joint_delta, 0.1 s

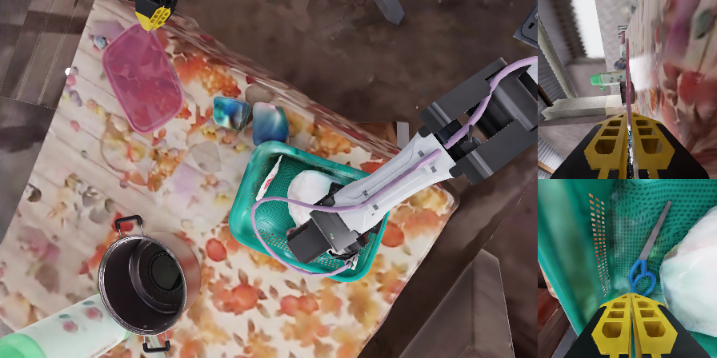R joints 158 129 101 -58 0 -38, -416 -64 -173, -7 3 -100, -28 96 5, 0. L joints 121 127 40 79 -63 84, -332 493 -127, -100 -7 -7, 7 -1 -100, 2. Camera -211 -134 696, -28 27 -92, 47 -80 -38

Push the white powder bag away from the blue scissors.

R502527505504499502500 L500500500500500500498
